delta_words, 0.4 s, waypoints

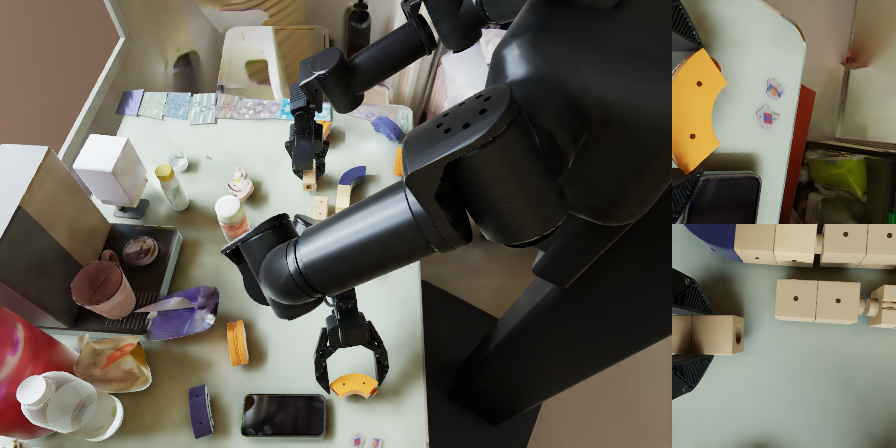R -67 951 753, 1 100 0, -100 1 1, 33. L 39 966 208, 11 71 -70, -99 0 -15, 96. Camera 986, 0 85 53, 100 0 0

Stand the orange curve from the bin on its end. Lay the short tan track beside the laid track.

R right 73 up 45 near 44 cw 2 close 11 L left 47 up 30 away 47 tipaway 31 tipleft 5 close 6
